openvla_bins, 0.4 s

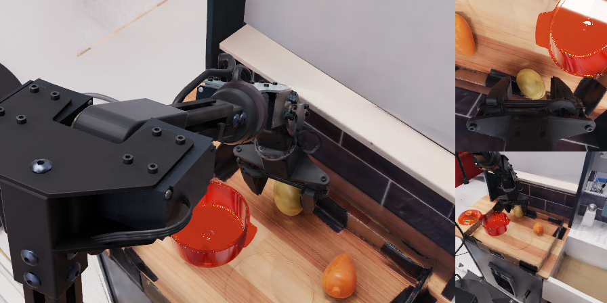R 59 39 678, 18 49 85, -88 -30 36, 48. Camera 597, 0 -62 -79

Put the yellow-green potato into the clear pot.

130 132 136 128 128 128 235
